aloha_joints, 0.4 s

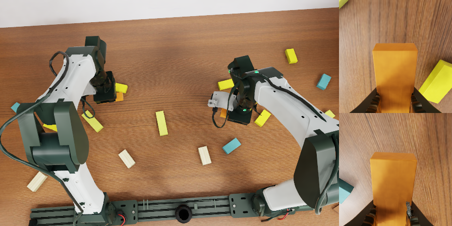R joints 11 98 65 -58 2 -60, 287 -197 69, 0 -4 -100, 94 -34 1, 28. L joints -2 119 90 -63 1 -98, 385 233 59, -2 -2 -100, 99 11 -2, 28. Camera 54 31 787, 33 -1 -94, -6 -100 -1
[-0.034, 2.074, 1.573, -1.094, 0.011, -1.705, 0.30, 0.187, 1.714, 1.129, -1.004, 0.029, -1.039, 0.30]

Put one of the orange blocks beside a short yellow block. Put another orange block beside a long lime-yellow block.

[-0.251, 2.015, 1.472, -1.041, -0.015, -1.810, 0.00, 0.476, 2.050, 1.608, -1.125, 0.062, -1.020, 0.00]
